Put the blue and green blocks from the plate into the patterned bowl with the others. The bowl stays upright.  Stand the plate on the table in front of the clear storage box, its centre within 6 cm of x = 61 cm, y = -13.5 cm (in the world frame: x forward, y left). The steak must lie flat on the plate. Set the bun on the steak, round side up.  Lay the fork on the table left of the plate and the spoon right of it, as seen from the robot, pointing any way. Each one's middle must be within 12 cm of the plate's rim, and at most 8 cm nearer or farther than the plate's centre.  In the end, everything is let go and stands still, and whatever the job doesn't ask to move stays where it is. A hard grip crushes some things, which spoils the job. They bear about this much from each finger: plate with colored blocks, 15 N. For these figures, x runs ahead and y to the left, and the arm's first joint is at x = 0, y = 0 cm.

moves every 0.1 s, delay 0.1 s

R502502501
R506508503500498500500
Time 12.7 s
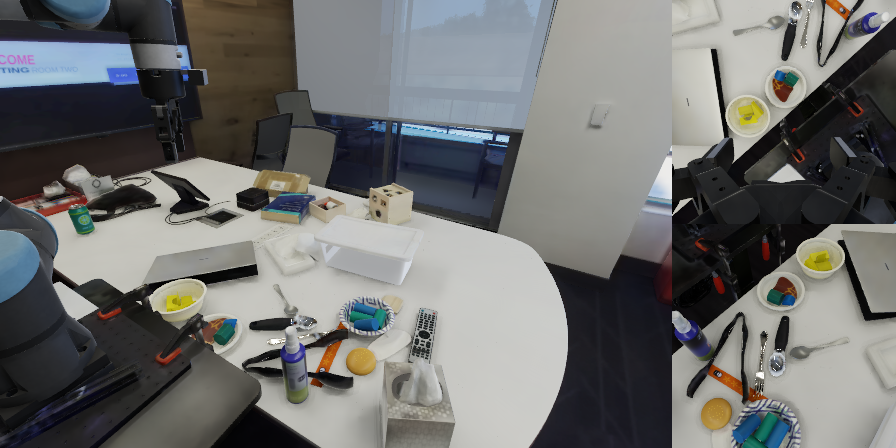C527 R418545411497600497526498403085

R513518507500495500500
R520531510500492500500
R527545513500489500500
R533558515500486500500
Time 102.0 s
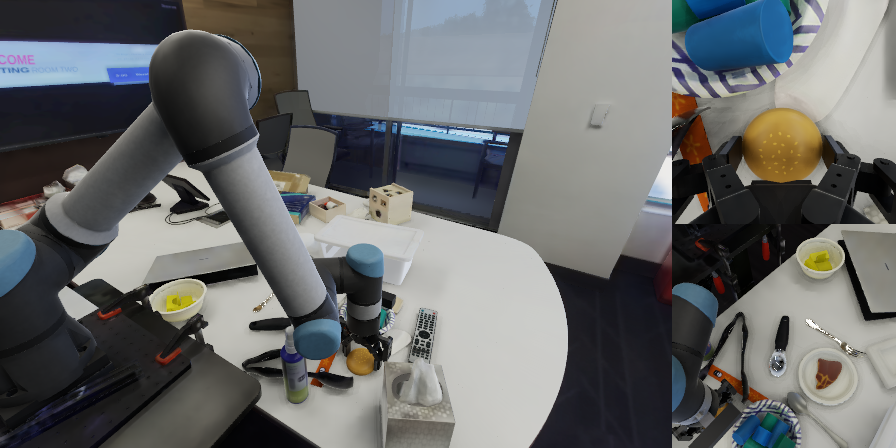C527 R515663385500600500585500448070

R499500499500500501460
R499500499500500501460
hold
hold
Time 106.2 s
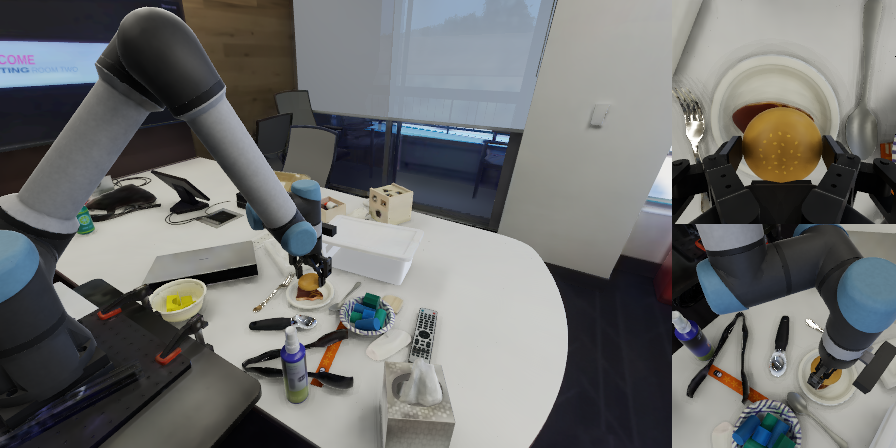C527 R480649446500600500585500448070

R494500506
R497500503
R498500502
hold
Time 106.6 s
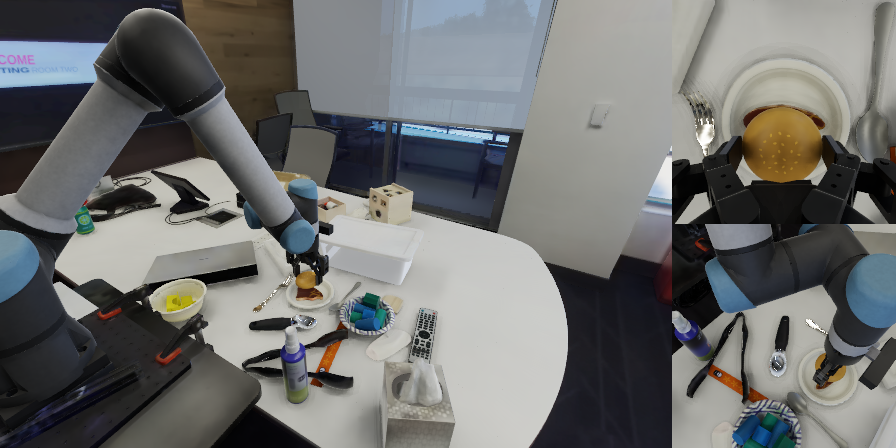C527 R478649448500600500585500448070

hold
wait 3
R500506499
R500512499
R500517500
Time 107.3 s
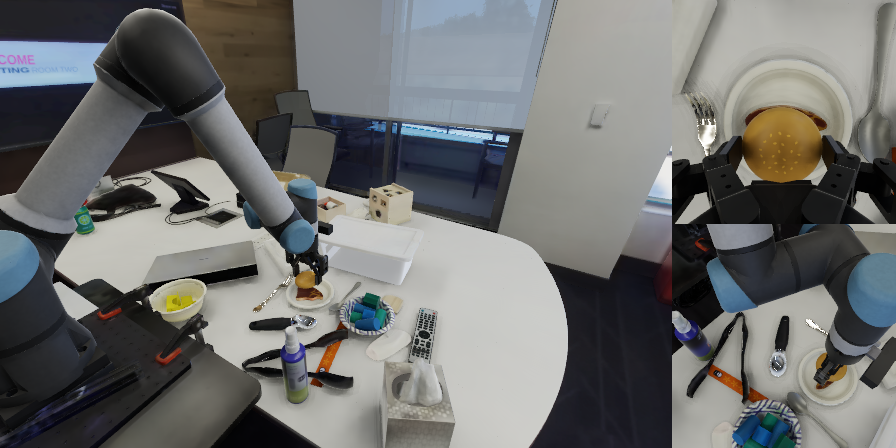C527 R478649448500600500585500448070

R500521500
R501523500
R501521500
R501518500
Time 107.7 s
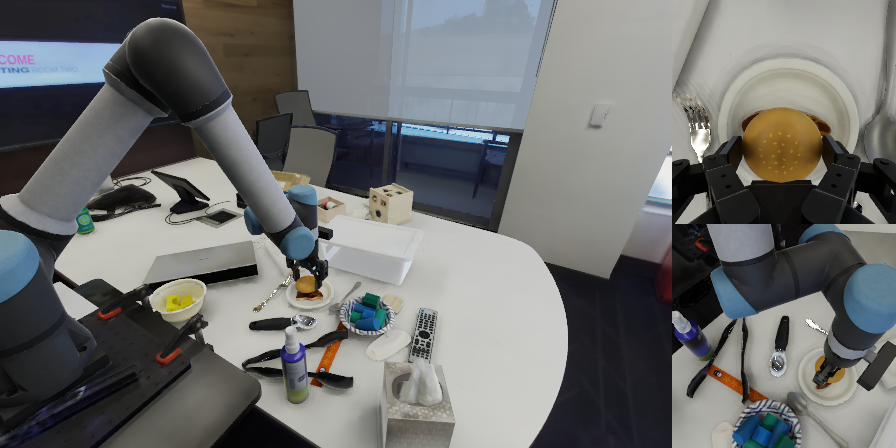C527 R478654448500600500585500448070

R500515499
R500510499
R500507499
R500505499500500500515
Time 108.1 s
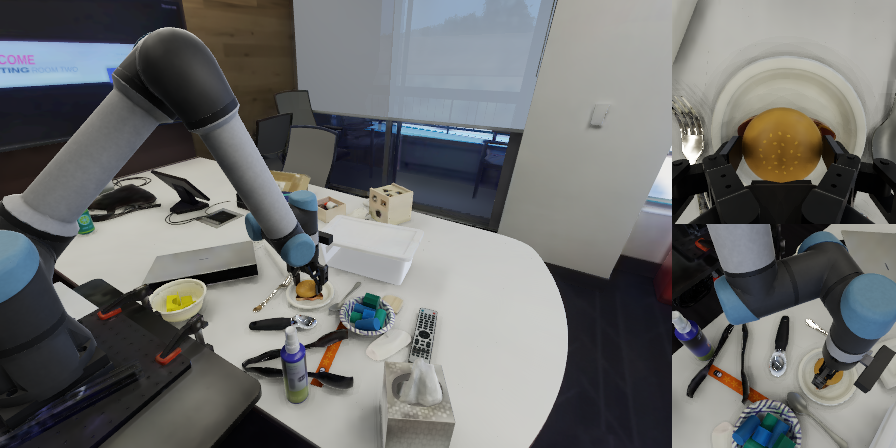C527 R478658448500600500585500448070

R501503500500500500515
R501502500500500500515
R501501500500500500515
R500499500500500500514
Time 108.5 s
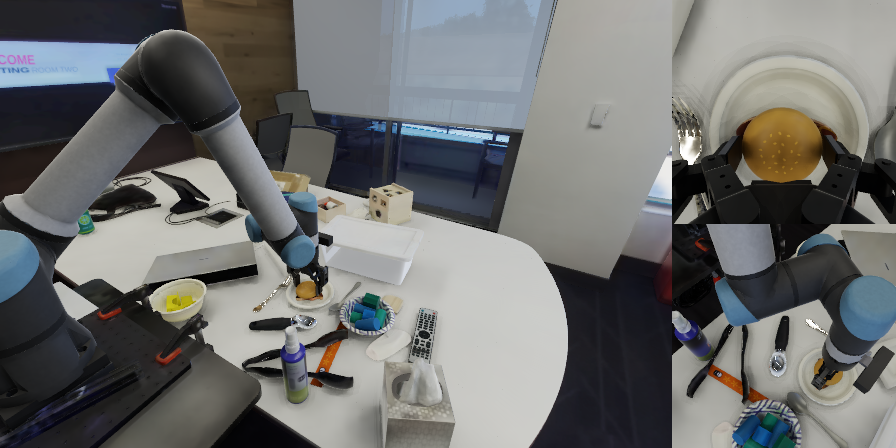C527 R478659448500600500585500448078

R500497499
R500484499
R500470499
R500447499
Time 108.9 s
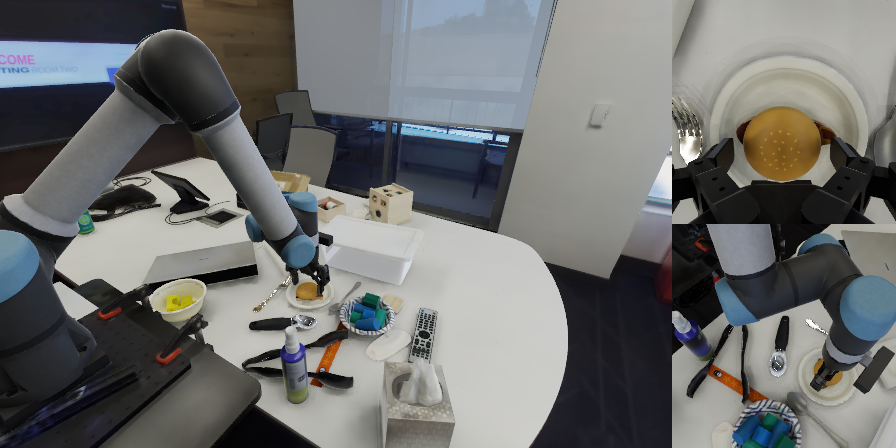C527 R478658448500600500585501448085

R500427499
R500437499
R500453499
R500471499
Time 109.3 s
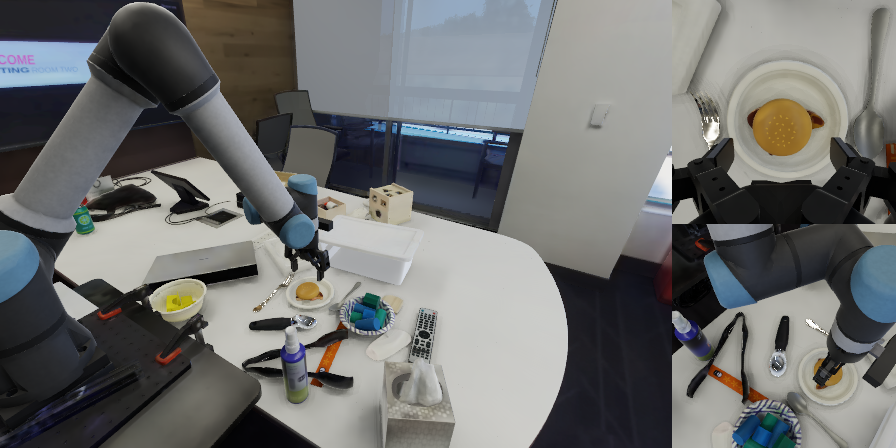C527 R478644448499600500586501448085

R500485499
R500492499
R500495499
R500497499
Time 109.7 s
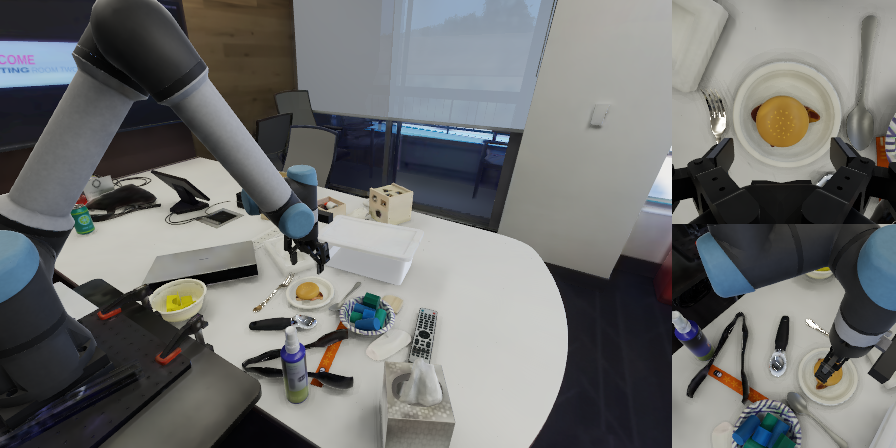C527 R478640448500600500586501448085

R500498499
hold
hold
hold
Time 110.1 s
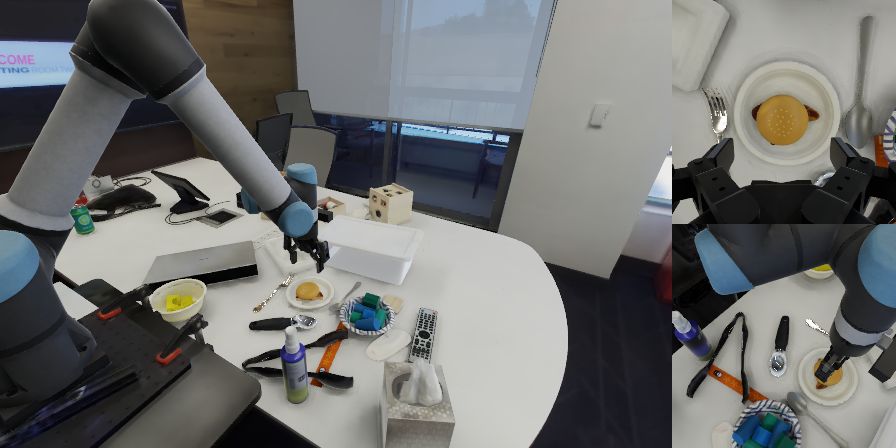C527 R478639448500600500586500448085

hold
hold
hold
hold
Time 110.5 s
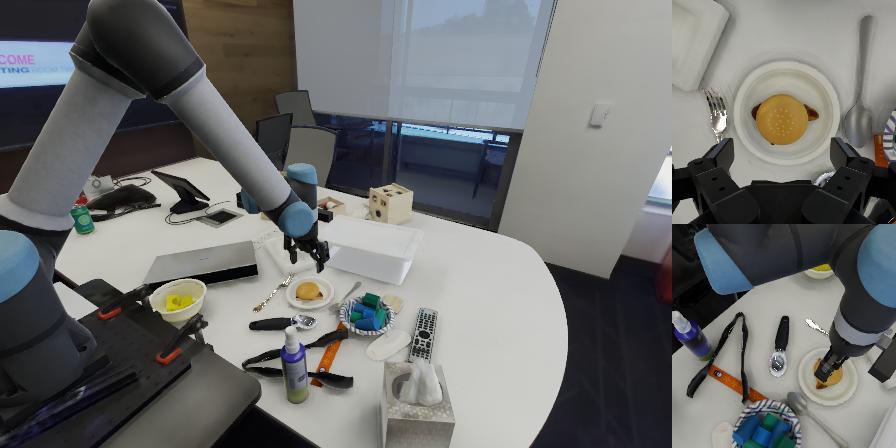C527 R478639448500600500585500448085

hold
hold
hold
hold
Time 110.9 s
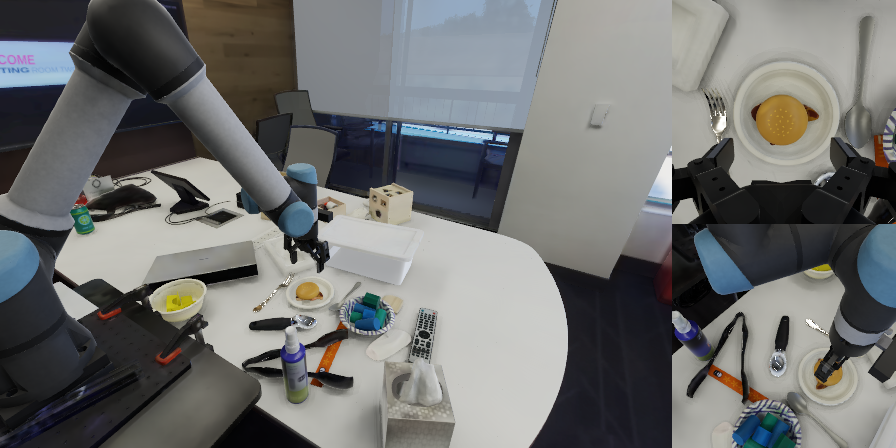C527 R478639448500600500585500448085

hold
hold
hold
hold
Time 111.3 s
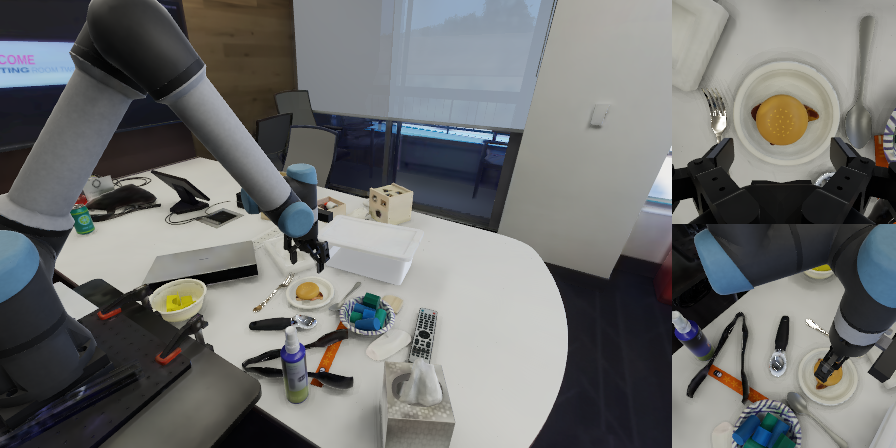C527 R478639448500600500585500448085

done
